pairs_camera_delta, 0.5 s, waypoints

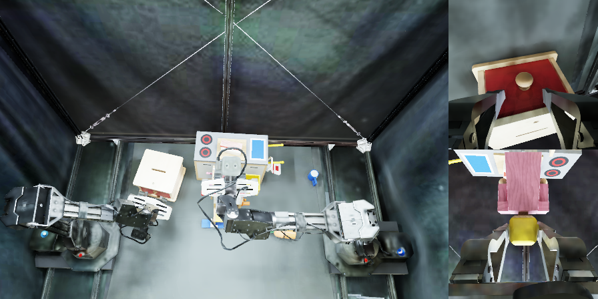R 15 50 959, 0 -56 83, -100 -1 -1, 32. L -258 173 1199, -11 -12 99, -94 -32 -14, 44. Camera 1245, 2 -44 -90

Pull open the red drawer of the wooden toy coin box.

R: position x=+4 y=+11 z=+23 rotation rx=+0.6 ry=-0.4 rz=+0.0 grip=-32 | L: position x=-3 y=+4 z=+3 rotation rx=-0.4 ry=-0.7 rz=+0.3 grip=+1
